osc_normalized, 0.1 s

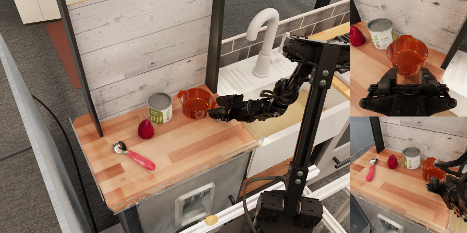R 333 -64 36, 70 49 -52, 58 -82 2, 37. Camera -154 277 682, 59 -27 -76, -41 -91 0

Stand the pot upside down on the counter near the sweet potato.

[0.006, 0.010, 0.000, 0.001, -0.002, 0.024, -0.49]
